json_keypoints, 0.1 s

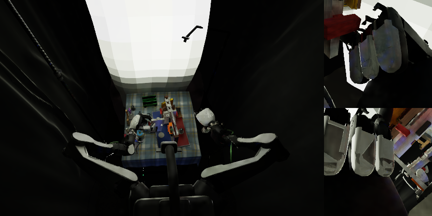R 391 -227 132, 18 42 -89, -88 -34 -34, 83, tips 38 130 72, 41 20 87, 26 79 3, 39 82 -12, 57 74 -22. L 377 66 165, 22 -98 -2, 98 22 -1, 11, tips 24 -91 78, 24 -57 82, 19 -76 14, 35 -76 4, 52 -75 -7. Camera -126 46 1162, 52 -3 -85, -4 -100 1
{"right": {"points": [370.0, -277.5, 239.3, 436.5, -209.4, 149.8, 345.8, -245.1, 115.1], "thumb": [37.7, 130.0, 71.8], "index": [41.3, 20.4, 87.2], "middle": [25.8, 79.4, 3.4], "ring": [39.1, 81.9, -12.1], "little": [56.7, 73.6, -21.6]}, "left": {"points": [351.3, 183.2, 167.3, 392.7, 69.5, 165.0, 362.3, 62.7, 165.2], "thumb": [24.3, -91.0, 77.7], "index": [24.0, -57.0, 81.7], "middle": [18.8, -76.1, 14.4], "ring": [35.1, -75.5, 3.6], "little": [51.8, -74.9, -7.0]}}

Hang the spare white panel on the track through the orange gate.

{"right": {"points": [370.0, -277.4, 239.3, 438.7, -208.5, 150.6, 343.5, -245.9, 114.2], "thumb": [37.8, 129.1, 71.8], "index": [41.3, 20.5, 87.2]}, "left": {"points": [342.4, 172.0, 150.0, 377.3, 57.0, 156.5, 357.7, 52.8, 156.7]}}
